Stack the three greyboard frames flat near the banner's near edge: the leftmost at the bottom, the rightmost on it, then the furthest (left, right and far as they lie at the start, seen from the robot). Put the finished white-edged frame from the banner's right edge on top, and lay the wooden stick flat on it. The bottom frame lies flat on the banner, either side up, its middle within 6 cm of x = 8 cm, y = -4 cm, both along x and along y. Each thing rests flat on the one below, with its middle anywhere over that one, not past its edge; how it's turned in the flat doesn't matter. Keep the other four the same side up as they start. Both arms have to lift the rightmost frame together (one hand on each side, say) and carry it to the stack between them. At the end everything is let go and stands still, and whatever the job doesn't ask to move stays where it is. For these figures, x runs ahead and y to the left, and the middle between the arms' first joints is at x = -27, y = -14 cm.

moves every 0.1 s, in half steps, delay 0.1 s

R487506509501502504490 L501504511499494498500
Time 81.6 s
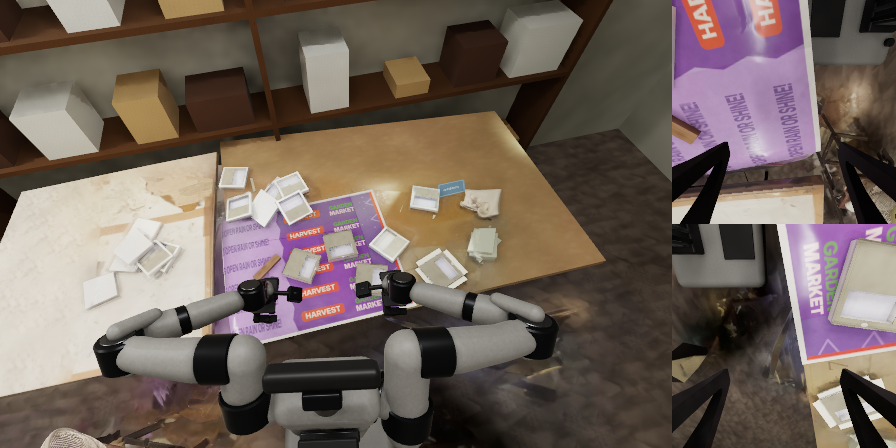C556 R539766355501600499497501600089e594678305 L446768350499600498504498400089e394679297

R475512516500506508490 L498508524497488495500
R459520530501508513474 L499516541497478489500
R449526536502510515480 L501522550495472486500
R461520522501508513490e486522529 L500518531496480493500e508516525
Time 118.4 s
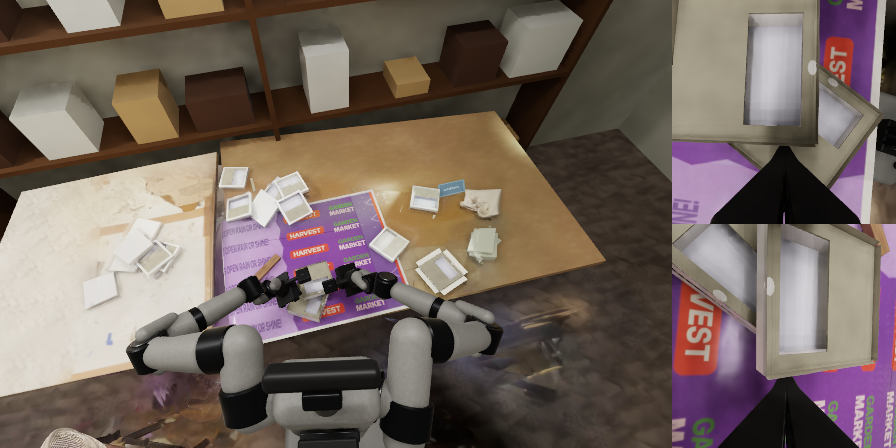C556 R494789377446582519469461587000e585716315 L464788367547586517535500406000e395701300

R463498453501494504500 L500496461504498495500
R465500459500496506500 L504496470502500494500
R469500462500496506500 L507496475502500494500
R474498472501496504500 L512494485504502495500
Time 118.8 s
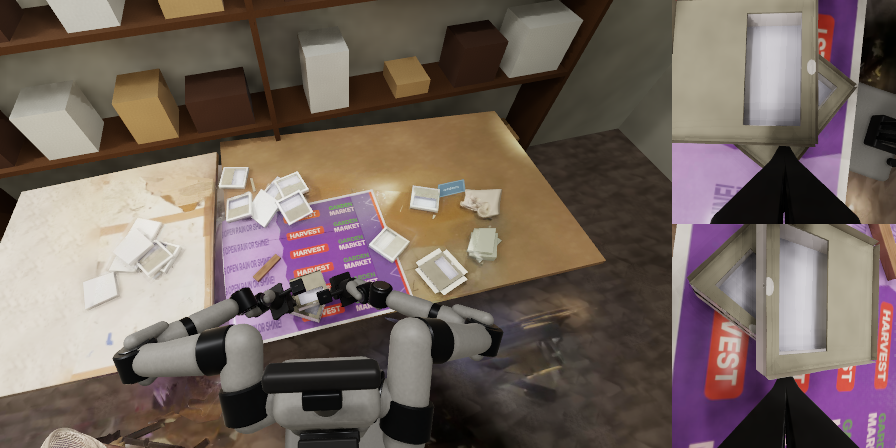C556 R490789371446582518468460586000e585717314 L461789360547587518537500407000e392698296

R478500475499496504500 L516496488504502495500
R479502480499496504500 L517498492504502493500
R477502479501496504500 L515500492504502495500
R477502479501496504500 L514498494504502495500
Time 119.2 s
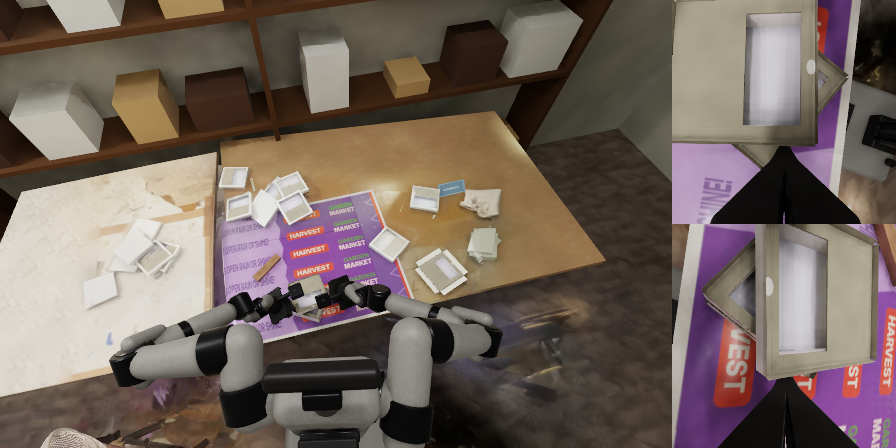C556 R489791369446582518467460585000e585717313 L461790357547586519538499407000e392697294

R476502481498496506500 L513496497504502495500
R478502484498498506500 L515498500504504495500
R479506486 L516502502503504497500
R479506486 L515502504
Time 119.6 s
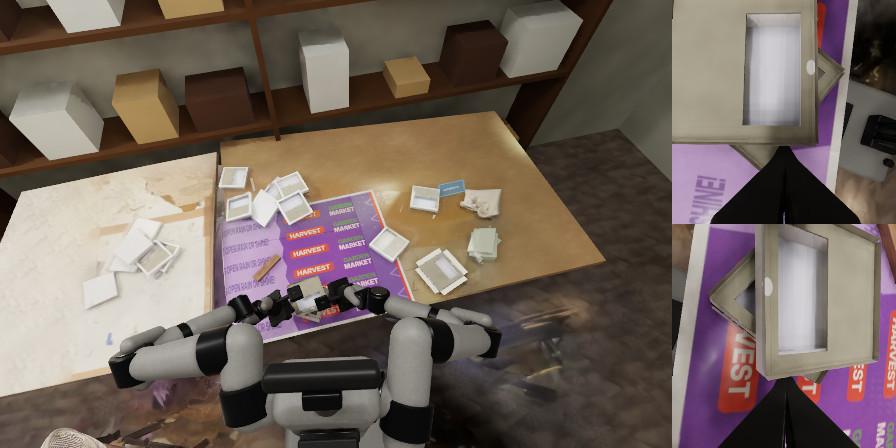C556 R489792368446582518467460586000e584718313 L460791356547586519538499407000e392697294

R481502486 L517500505
R481498486499496504500 L517496505504502495500
R480498488499496504500 L517496505504502495500
R481498486499496504500 L517496505504504495500
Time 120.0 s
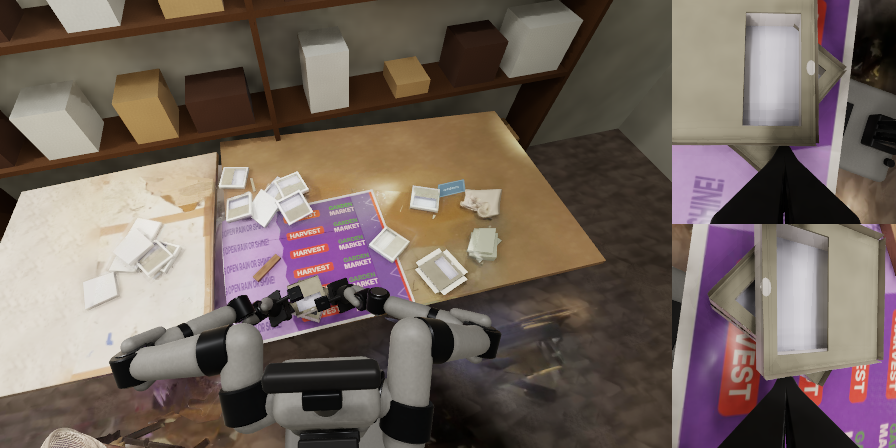C556 R489792368446582518467460586000e584719313 L460792356547586518538499407000e392698294

R480498488501496504500 L517494505503504497500
R480498488501496504500 L517494507505502497500
R481498486499496504500 L517494505503502497500
R481498486498496506500 L517494505503504497500
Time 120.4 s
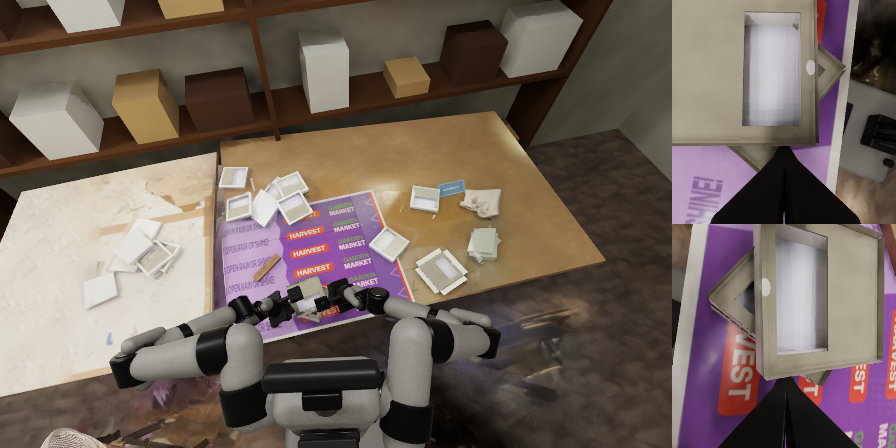C556 R489792368446582518467460585000e584719313 L460792356547586519538499407000e392698294

R481498486498496506500 L517492505503504497500
R481498486498496506500 L517492505504502495500
R481498486 L517494505504502495500
R481496486 L517492507503504497500
R481498486 L517492505503504497500
R485498488 L514494504503504497500
R486496490 L510494501504502495500
R494496492 L504492499504502495500
R500498494 L498492499503504497500
R510494501 L493490496
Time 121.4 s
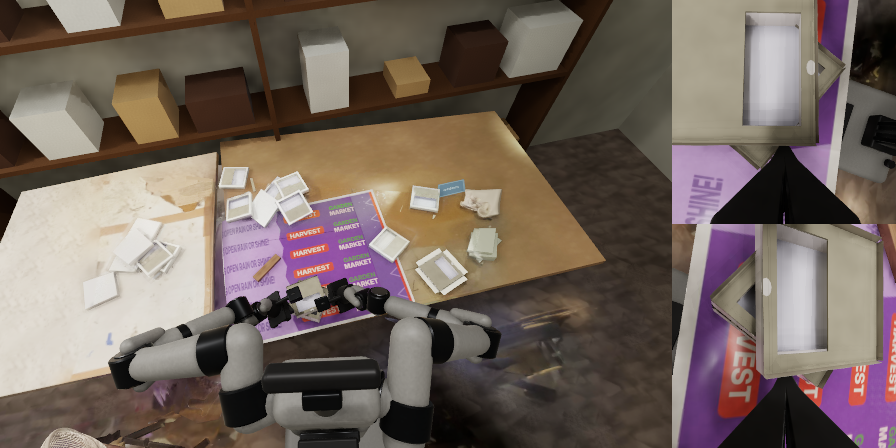C556 R488792367444581516466460585000e585718313 L460792356548585519538499407000e391696293

R521494506 L485488494
R528476512 L475472491
R533460515 L467460491
R545452531501508498514 L474454505501500504500
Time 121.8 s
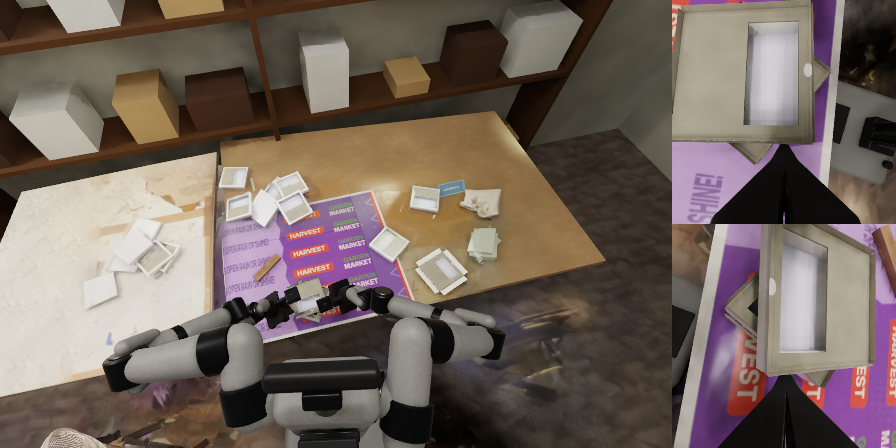C556 R489787366441579514467460585000e587715312 L459786354551584519536499407000e391693291

R559454543497514497509 L481456516503502505500
R571476552492520498524 L504474530503504505500
R574494557489524501516 L515490544505504505500
R565506549492520500510 L518500540503504503500e512516532
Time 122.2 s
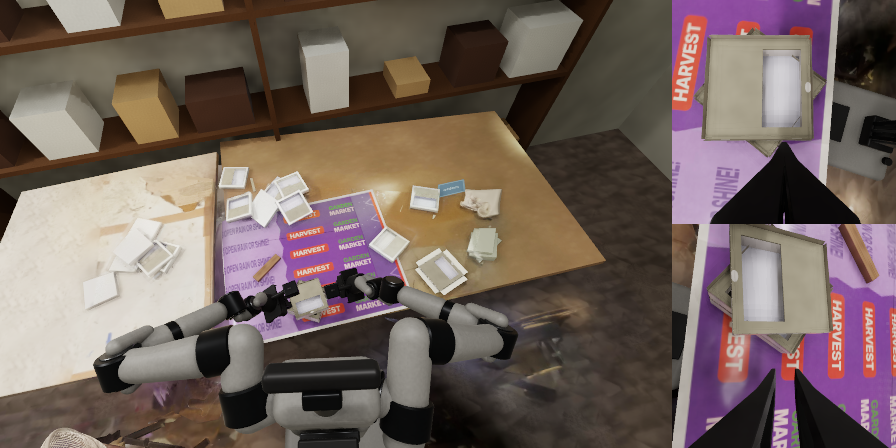C556 R497779374439578516477464590023e590710311 L462780358551584519533501406000e391689292

R568510548490522499521 L516504542503506503500e513516535
R568508548487524503520 L515502552507506506500
R567510549489522503512 L519500551507506506500
R570510548487522501521 L520504547505506505500
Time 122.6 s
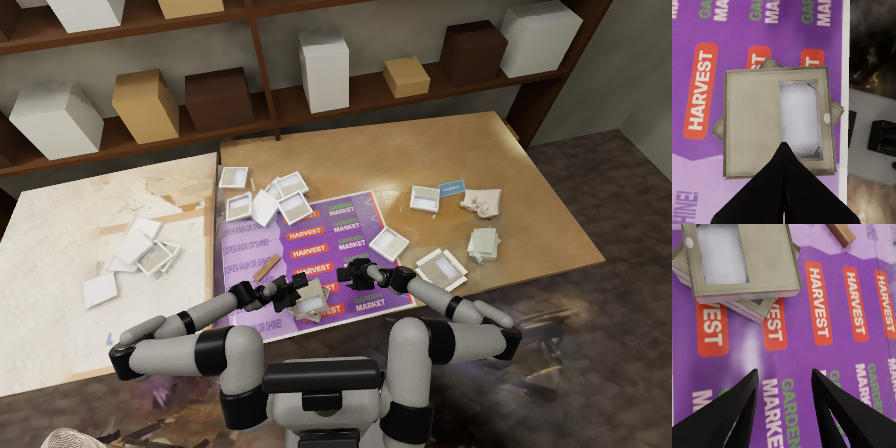C556 R507779383439577519491470595044e591708311 L469779366552583519529504404000e394695299

R570512546485524502520 L519506551505504505500
R568508548487524501512 L517504550505504505500
R568510548487524503520 L520504549505506505500
R568510548484524504519 L519506553507506506500
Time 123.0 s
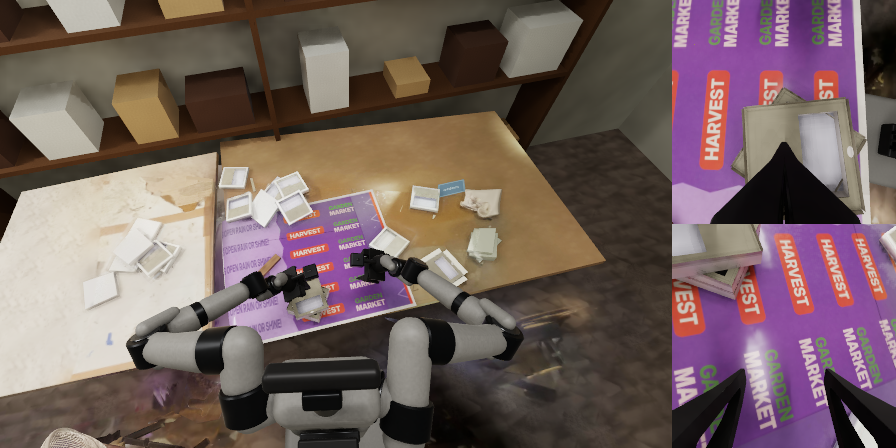C556 R517779391438576520506479598071e591708311 L475780374552583518524506403000e398701306

R566510547489522503511 L516504548505504505500
R560508545489522503510 L518506548505504505500
R564512546484524504509 L518512555505504505500
R565512545487524503505 L517512550505504504500
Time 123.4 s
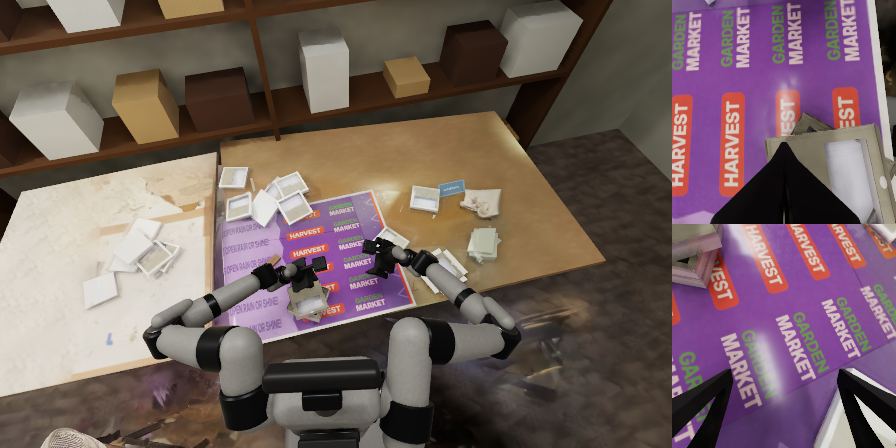C556 R527780401437575522521488597088e590710313 L482781383552583519520510402000e403706312

R564514546487524503500 L520512549505504504500
R564514548484524504500 L519516553505504505500
R563514544485524502500 L520514549505504504500
R561510543486524505500 L524512548505506504500
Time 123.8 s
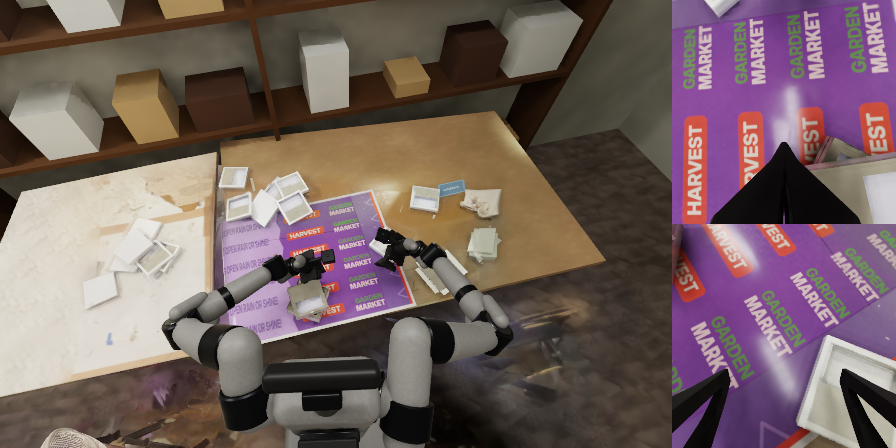C556 R537784409438575524535499594089e587713316 L488783391553583519516512402000e410710318

R562506552486524505500 L523516552505506505500
R564506548489524503500 L519514551505504504500
R560506545488522505500 L524512550506506502500
R562510546486524505500 L521518551505506504500
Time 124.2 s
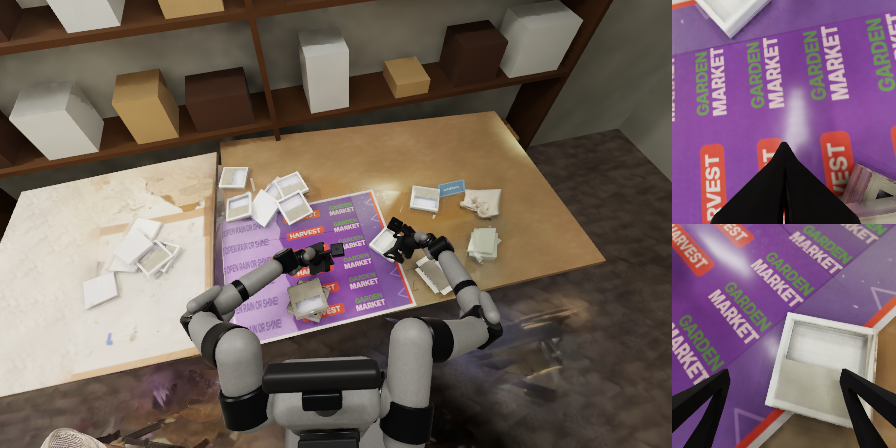C556 R546785418437573527548509587089e583715321 L495785400553582519511516402000e418714324

R563510544485524502500 L518516546505504505500
R550506538489520503500 L518510540505504504500
R539504531491516504500 L513510537505502504500
R537506525491514502500 L504514532503502505500
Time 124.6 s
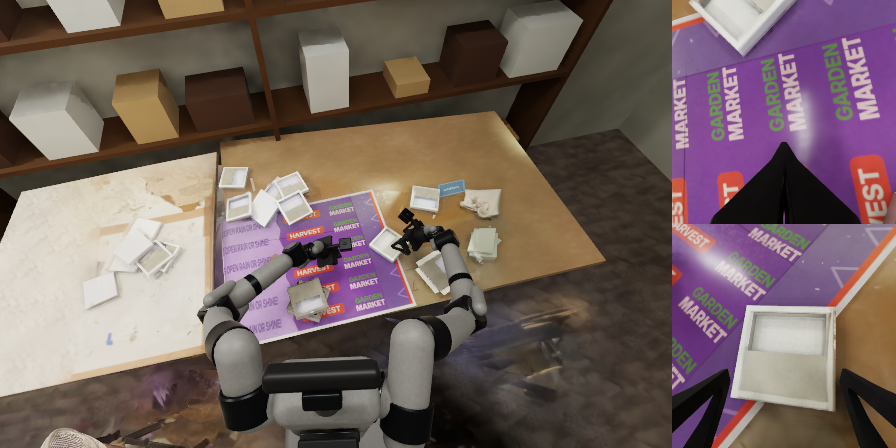C556 R555787426438573530559517579089e576715327 L501787407553582520508519402000e426716328

R532504519491512502500 L501512525
R523498515496508501500 L496508522
R513504506498506501500 L493508519
R513512497496506499500 L489510516501500504500
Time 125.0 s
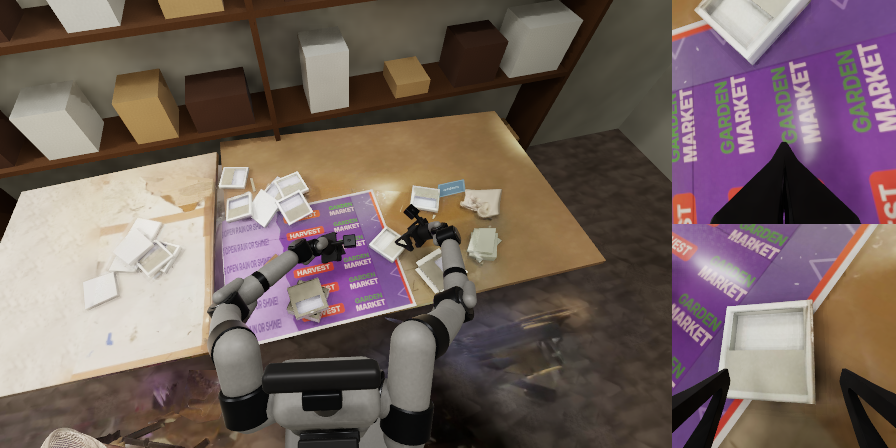C556 R557787429438573531562521575089e571714332 L504788410554582520506520402000e431717331

R517516492494508498500 L490510514
R519512493496506499500 L487508511
R517510492497506497500 L483506508
R513512491 L479506507
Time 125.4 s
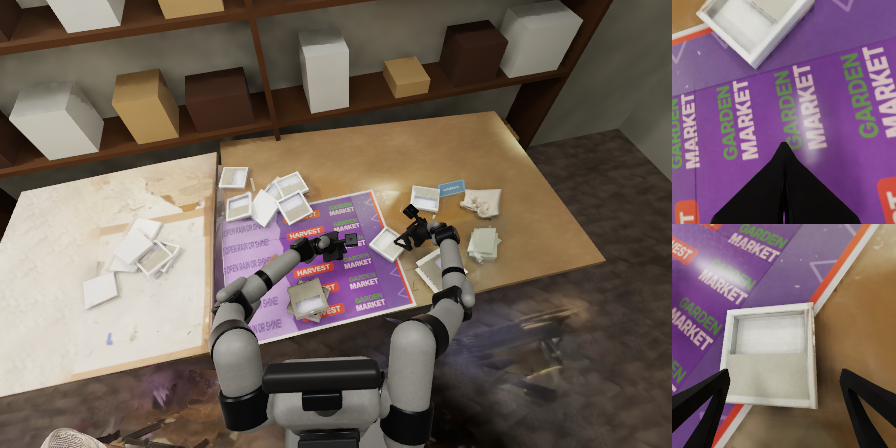C556 R556787429438572531563522575089e570714332 L505789411554582520506520402000e432717331

R514514487 L479506507
R523516485497506497500 L479506507
R526514486497506497500 L479508507
R525512490497504497500 L484506506
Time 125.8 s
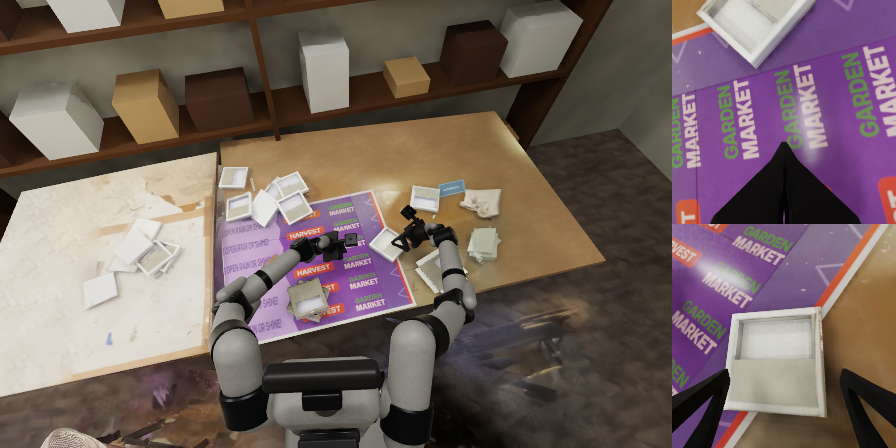C556 R555788428438572531562522575089e571715331 L504789412553582520506520402000e432717331

R524510494497504497500 L489504503
R522508496497504497500 L496502501
R519506497497504495500
R518504496
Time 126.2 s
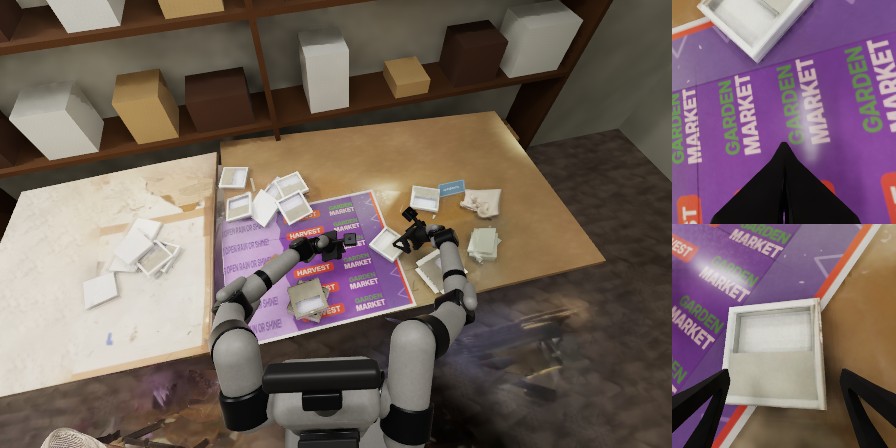C556 R556789427438573531563522574089e572715330 L504789412552583520506520402000e432717331

R516504496
R511502499
R509502498
R506502500
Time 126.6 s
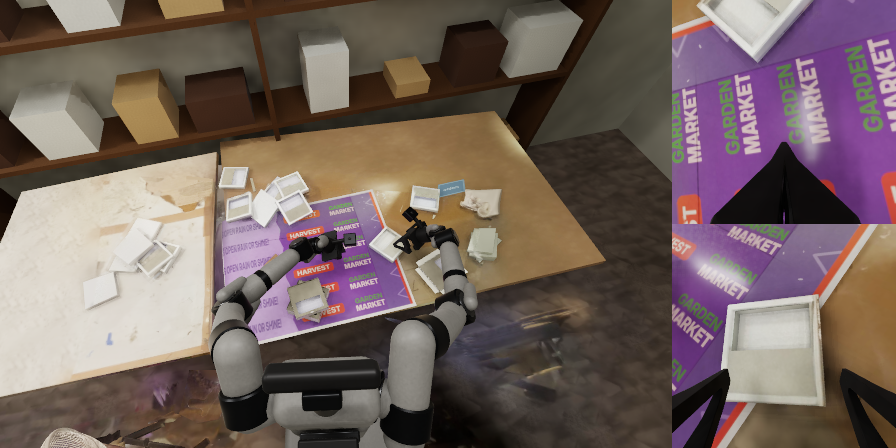C556 R557790427439573530564523574089e572715330 L504789412552583520506520402000e432717331

R506500500
hold
hold
hold
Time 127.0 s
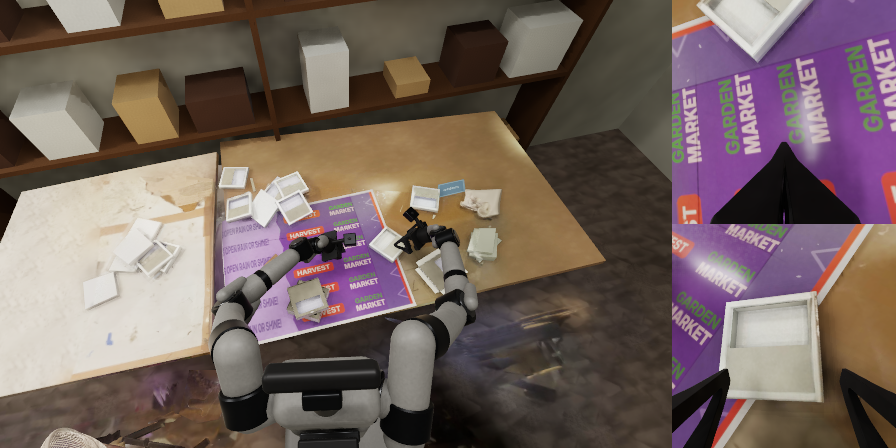C556 R557790426440574530564522573089e572715330 L504789412552583520506520402000e432717331

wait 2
R500506500
R498512499
R498520499
R491526502503500503500
R486530498
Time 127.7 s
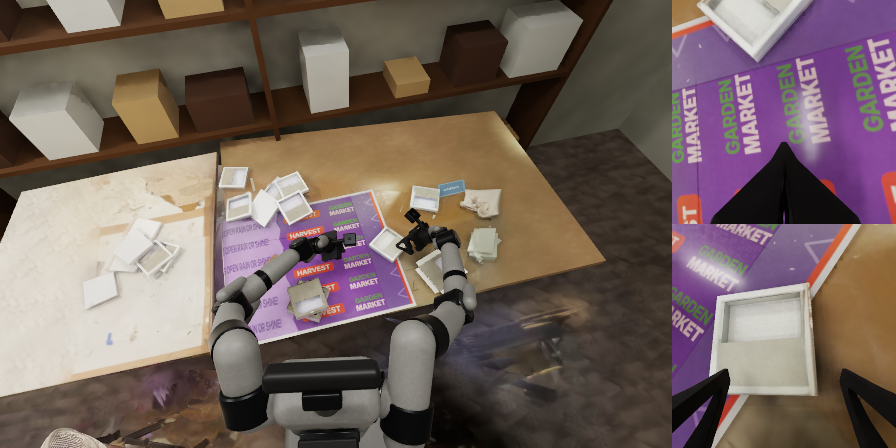C556 R559792427441574532566521572089e571716331 L503789412552583520506520402000e432717331

R485534494
R482528489
R478518488
R476508483500502500500
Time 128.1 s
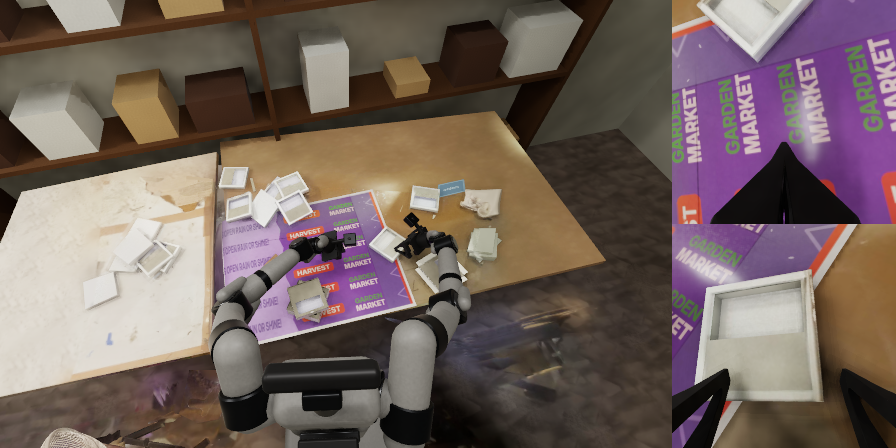C556 R556797426440573532565522573089e570719330 L503789412552583520506520402000e432717331

R482506476500508500500
R484506469498520499500
R483512462496528499500
R474514458498532499500
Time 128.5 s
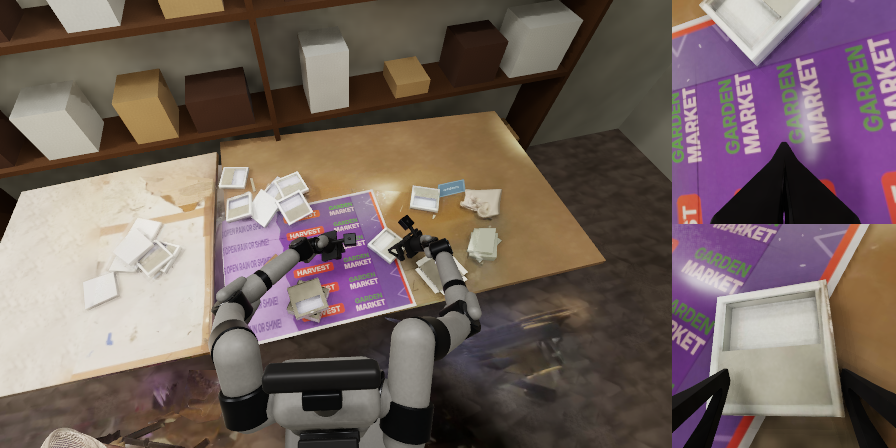C556 R552796422445573541574521564089e577722322 L503789412552583520506520402000e432717331

R472514459498534501500
R467514460496534501500
R466512466498534501500
R464504474499534502500
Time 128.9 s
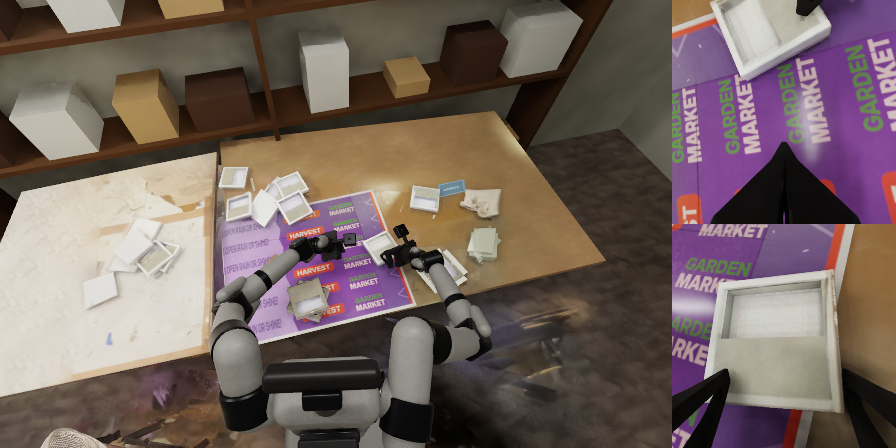C556 R545798416457573553588521543089e581728313 L503789412552583520506520402000e432717331

R461506475498534501500
R454508477498534501500
R443506480499532504500
R442502484500528506500
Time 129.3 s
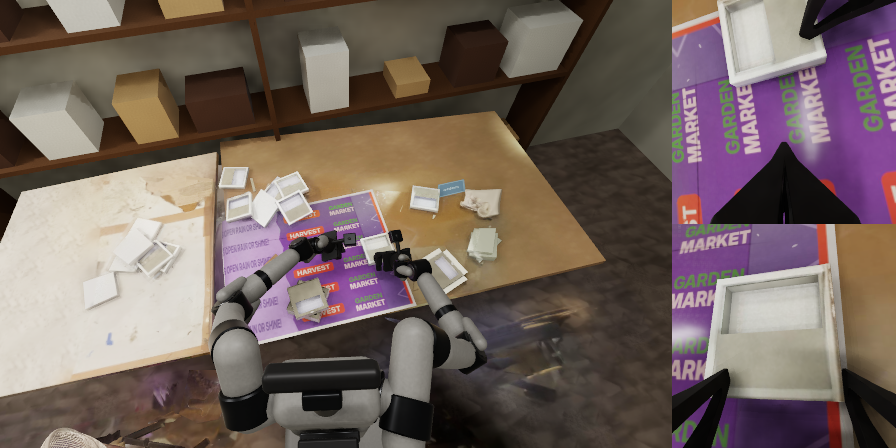C556 R539798412473574562596519520089e576737307 L503789412552583520506520402000e432717331

R447498488500528506500
R472480495501520504500e401592459
R484476489498514508500
R506472491495500505500
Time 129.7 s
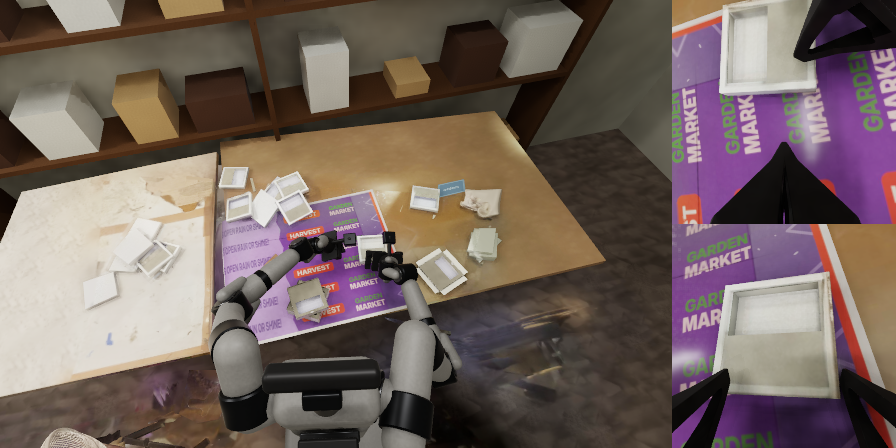C556 R534795410480574564597522506089e565749303 L503789412552583520506520402000e432717331

R530458504496492501500 L502500501
R526468505490480497500e511484522 L503500503
R518474509488472497500e513476535 L507500504
R505482505486470498500 L512498503
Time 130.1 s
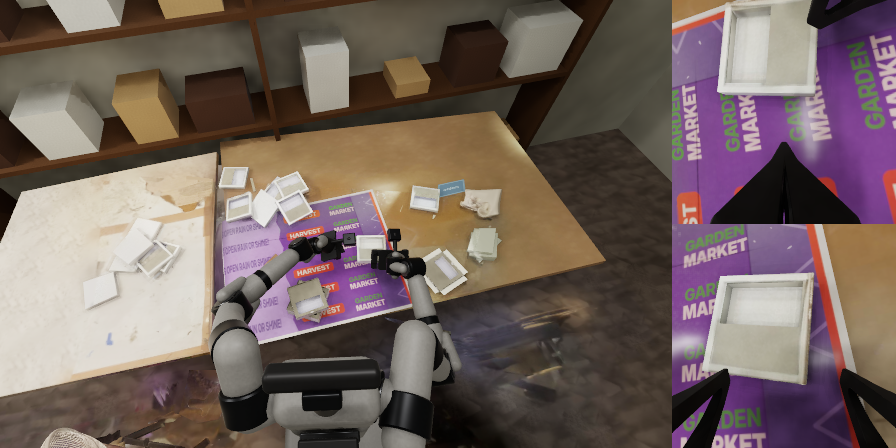C556 R540790410475579556597520514089e566747305 L502790413551583520507520402000e433717331

R505486505484468498500 L518496501
R517490505483470493500 L518494501502504499500
R519488505483470493500 L514496502
R517486505483470495500 L516496502
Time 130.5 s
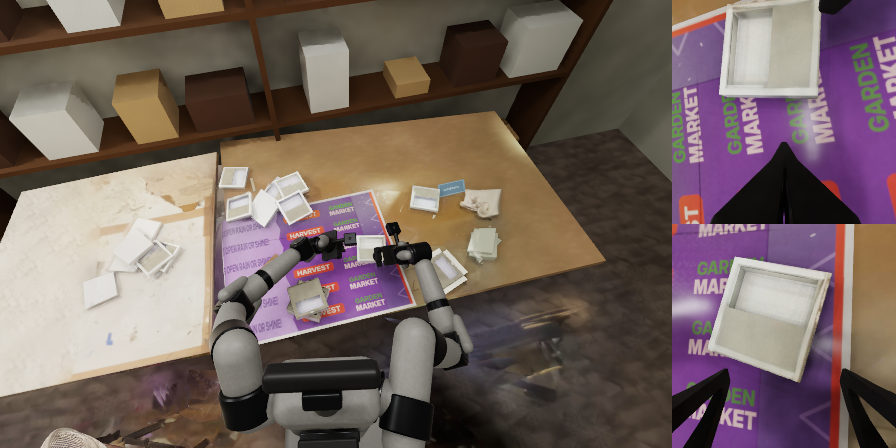C556 R541789410466585539592522533089e573736314 L504790413552583521506521402000e434717332

R519484505483470495500 L515496504
R517486507485472494500 L520496503
R509484511489474495500 L522500502
R497490512494484498500 L527504501
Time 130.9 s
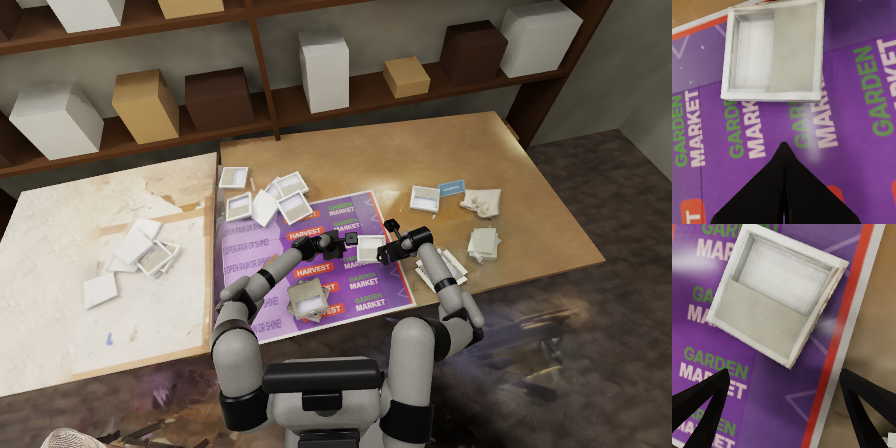C556 R543789409464591520585523548089e577722322 L505790414551583521506521402000e435718332

R489494509498492499500 L529504502
R482504505 L527502499
R475506499499494504500 L523504498
R481502501 L517504498
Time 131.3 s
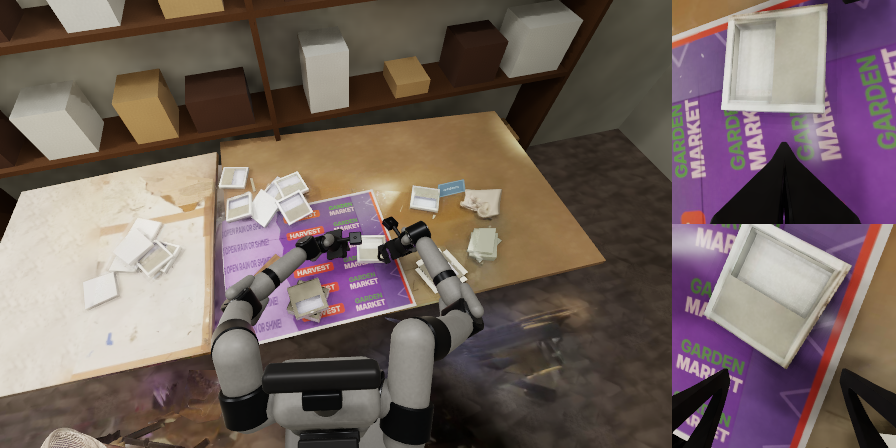C556 R542789409464592517583523550089e576718325 L508791415551583521505521402000e438718333

R484502504 L515504498
R482502505 L517502498
R480502505 L519504499
R482504504 L519504499
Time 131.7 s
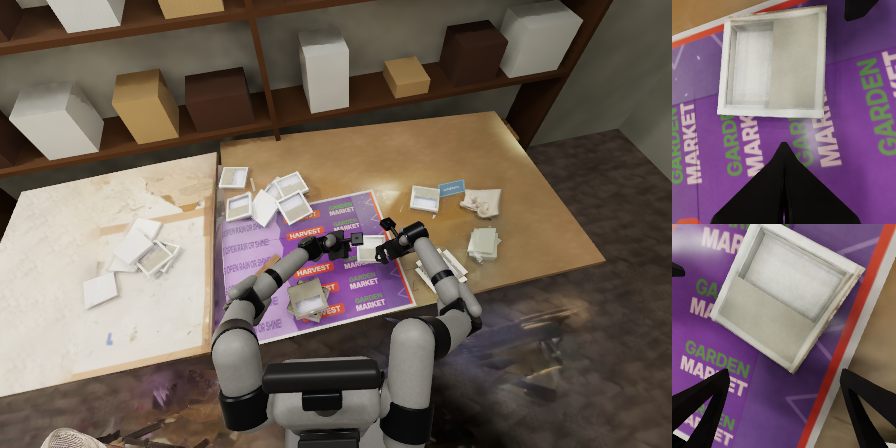C556 R541789409463591517583524551089e575719326 L510792415551583520505521402000e440718334

R487504501 L517502498
R491504502 L513498499
R493502502 L508498500
R491500504 L508498500
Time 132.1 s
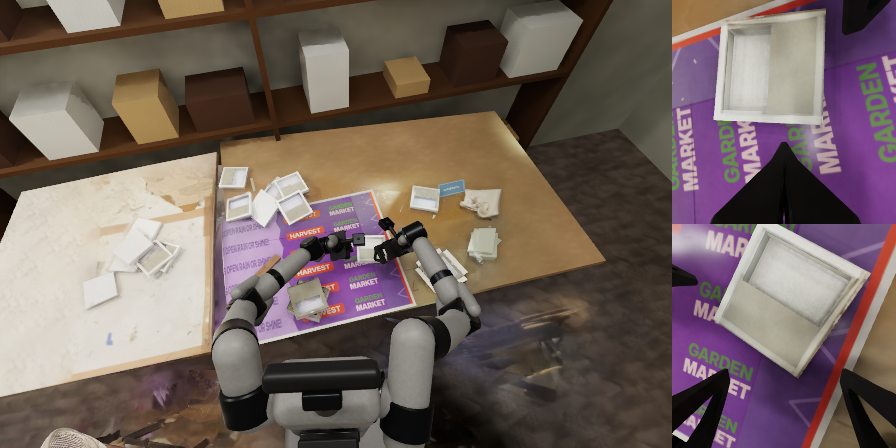C556 R540790409463591517583524551089e575719326 L511793415552583520505521402000e441719334

R493500504 L508498500
R493500504 L508498500
R496502501 L506498500
L504498501
hold
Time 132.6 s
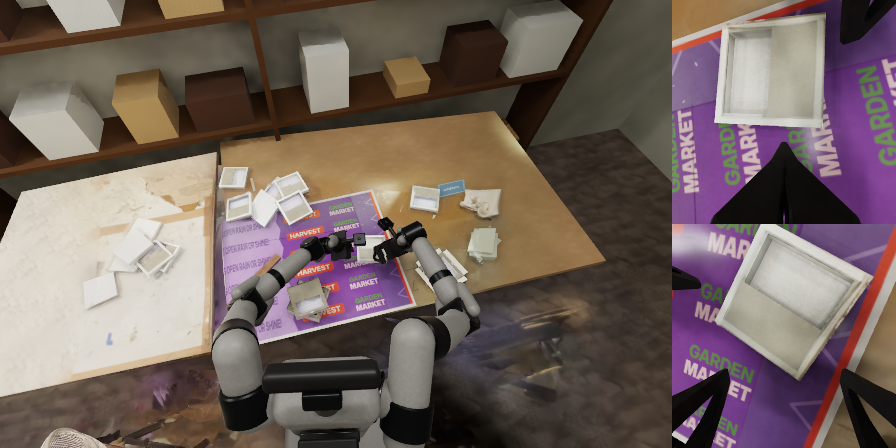C556 R539790410463591517582524551089e575719326 L512792415552583520505521402000e441719334

hold
hold
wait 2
R498504501500502506500 L499506504500504500500
R496506501501504511500 L498510508500506500500
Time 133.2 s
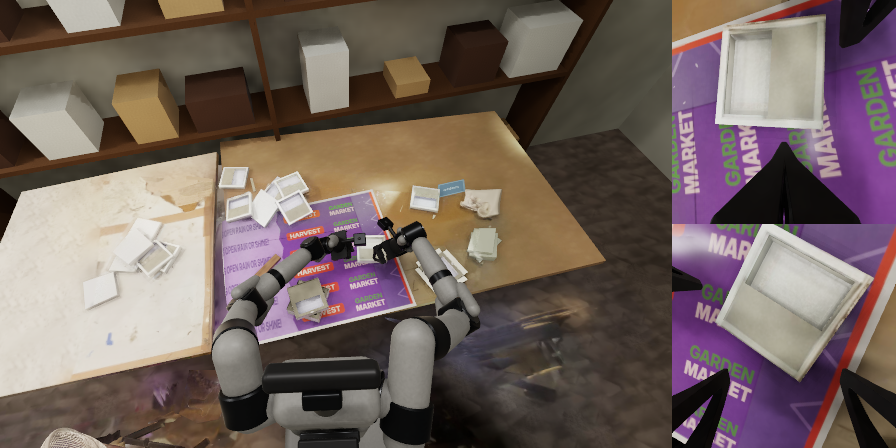C556 R539790410462591518582524552089e574720326 L512792415552583521504522403000e442719334

R496518499498506514500 L496520507498506499500
R497526497498504516500 L499526502496508499500
R493530496497502512500 L505532497496506501500
R493530496 L508532494
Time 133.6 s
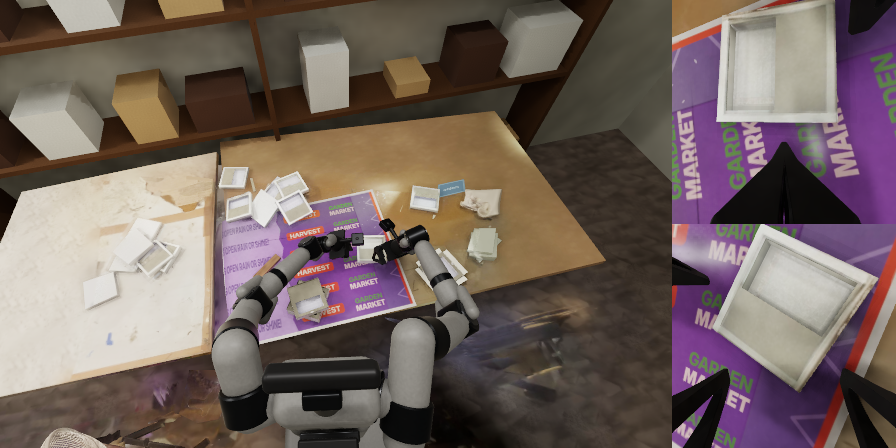C556 R539794410456588519581530549089e574722325 L510797418553583519501522402000e446719335

R484522498 L521520493
R480514499 L524512496
R475510499 L528504497
R473506499 L530498498
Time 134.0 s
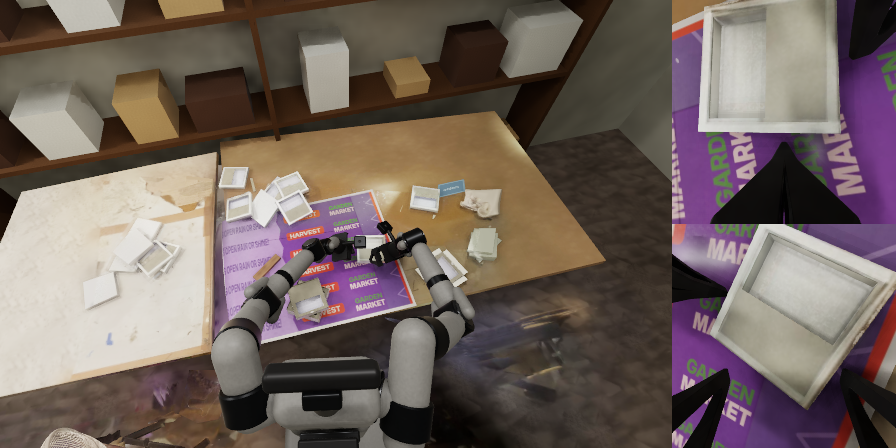C556 R535797411454587518581532549089e572723326 L514800417553583518500521402000e450720335

R478502498 L524496496
R472500495 L526492495
R475492493 L526484497
R475484493498500506500 L524476496
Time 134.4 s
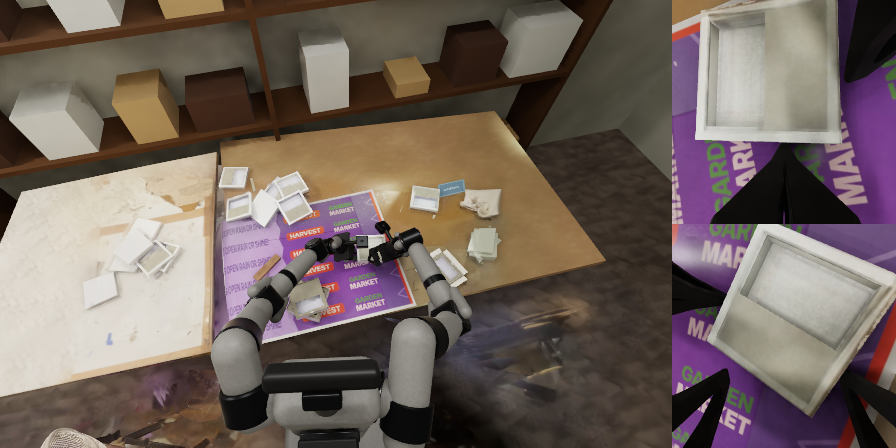C556 R535797411458589520583528549090e571724326 L514801417551584518501521402000e451720336

R475466493498498508500 L524456496
R477452494498498508500 L524442496502504494500
R476450496498498508500 L523438500502504494500
R476456498500498506500 L523446498499504496500
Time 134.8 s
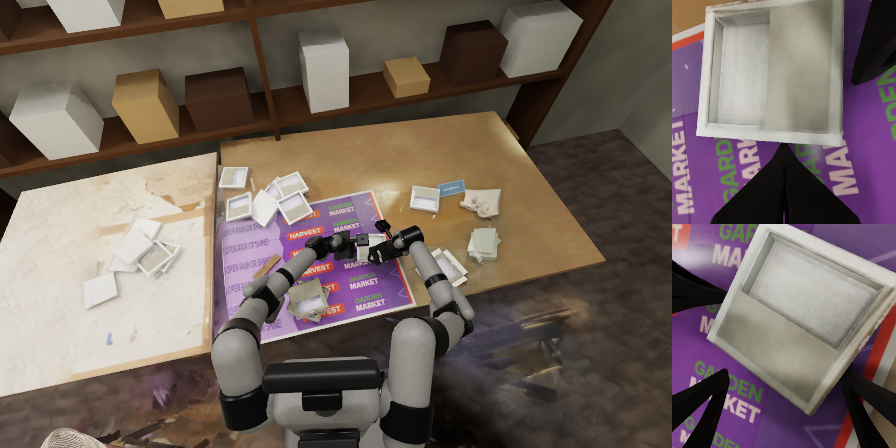C556 R535792410458589520583529547090e572723325 L514795418551584520502522402000e448719336

R476472498500496506500 L525466492499506496500
R478484498500496508500 L525480490499506496500
R479492494498498508500 L525486490499506496500
R478492496498498508500 L525488490497504495500
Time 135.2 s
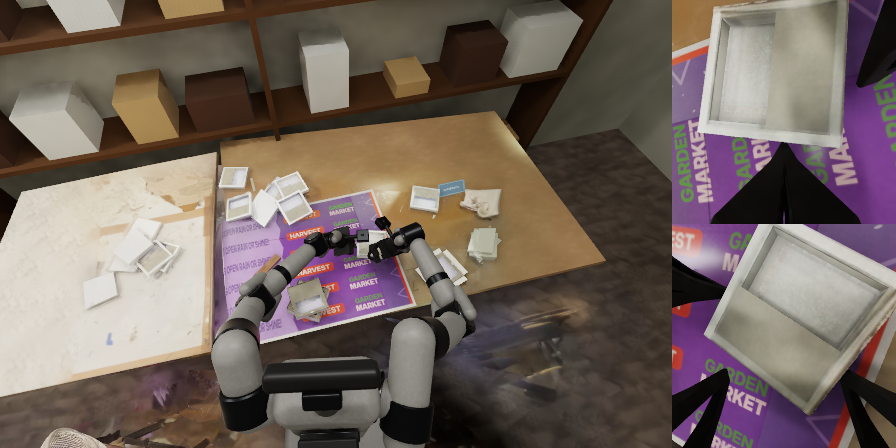C556 R535789411458589520583528548090e573723325 L514792418551584520502522402000e447718336

R478492496498498508500 L526488488497504495500
R476492496498496508500 L526488488497504495500
R478492496498496508500 L524488490499506496500
R478492496498496508500 L523488492499506496500
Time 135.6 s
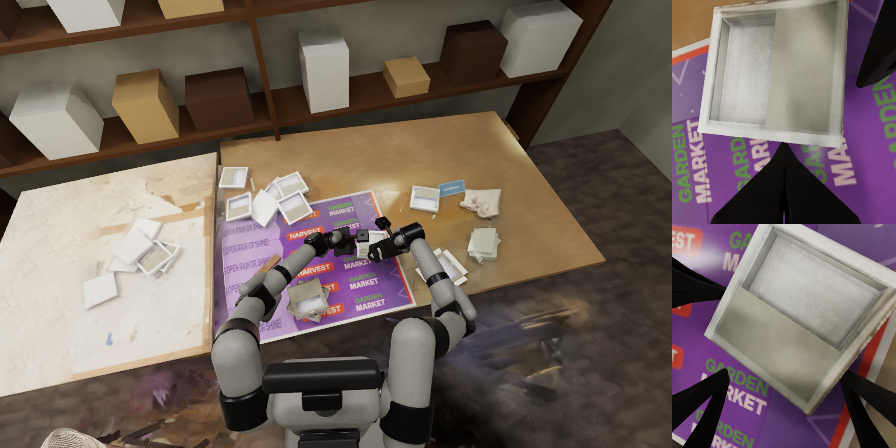C556 R535789410458589519583529547090e573723325 L514792418551584520502521402000e447718336

R478494496498498506500 L523488492499506496500
R478494496500498506500 L523488492499504496500
R478494496500498506500 L523490492499504496500
R477490500500496506500 L523488492
